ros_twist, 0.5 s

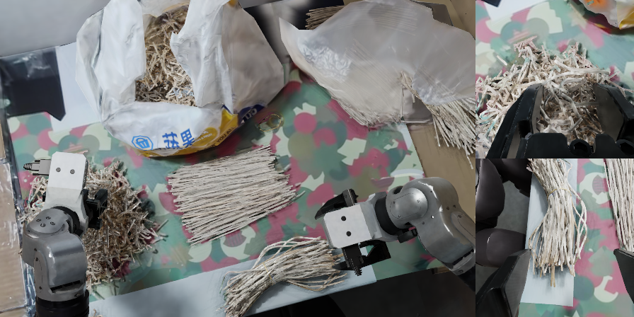R 170 -131 106, -5 59 -81, 100 8 0, 69. L 321 199 70, 53 -23 -82, -38 -93 2, 40. Camera 80 22 989, 26 -6 -97, -21 -98 0

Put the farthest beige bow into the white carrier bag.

right_twist: {linear: {x: 0.000, y: 0.000, z: 0.000}, angular: {x: 0.00, y: 0.00, z: 0.00}}
right_gripper: {position: 0.069}
left_twist: {linear: {x: 0.000, y: 0.000, z: 0.000}, angular: {x: 0.00, y: 0.00, z: 0.01}}
left_gripper: {position: 0.030}
